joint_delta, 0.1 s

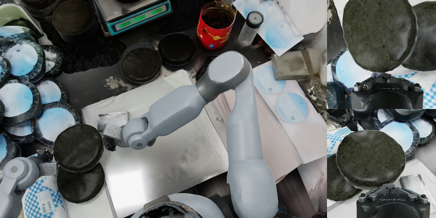R joints 26 70 -90 112 111 -19 34, 409 110 145, 34 46 -82, 82 -57 1, 0. L joints 33 -10 22 -118 15 20 59, 432 315 146, 36 -9 -93, -87 34 -37, 0. Camera 78 -15 1277, 30 -13 -95, -40 -92 0

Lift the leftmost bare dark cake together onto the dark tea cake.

R493522504516501503517500 L533569507450463519441500
